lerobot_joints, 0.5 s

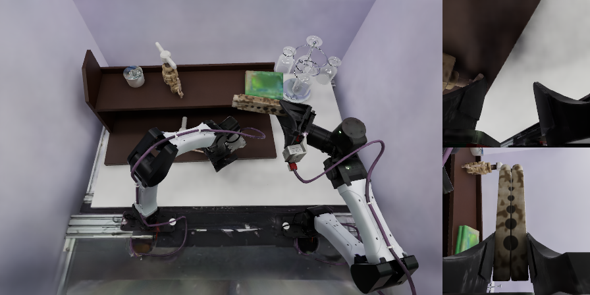R joints 14 46 49 2 -51 -84, 256 -128 404, 43 90 5, 3 -6 100, 44. L joints -45 109 73 -45 3 11, 249 67 38, 8 -14 -99, -83 -56 1, 70. Camera -167 39 971, 46 0 -89, 3 -100 2
{"right_j1.pos": 13.5, "right_j2.pos": 45.9, "right_j3.pos": 48.6, "right_j4.pos": 2.1, "right_j5.pos": -50.7, "right_j6.pos": -83.8, "right_grip.pos": 51, "left_j1.pos": -44.5, "left_j2.pos": 108.9, "left_j3.pos": 72.9, "left_j4.pos": -44.8, "left_j5.pos": 2.6, "left_j6.pos": 11.1, "left_grip.pos": 81}

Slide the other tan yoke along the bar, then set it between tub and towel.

{"right_j1.pos": 13.5, "right_j2.pos": 45.9, "right_j3.pos": 48.6, "right_j4.pos": 2.1, "right_j5.pos": -50.7, "right_j6.pos": -83.8, "right_grip.pos": 0, "left_j1.pos": -36.6, "left_j2.pos": 89.6, "left_j3.pos": 61.0, "left_j4.pos": -32.4, "left_j5.pos": 10.3, "left_j6.pos": 23.4, "left_grip.pos": 81}
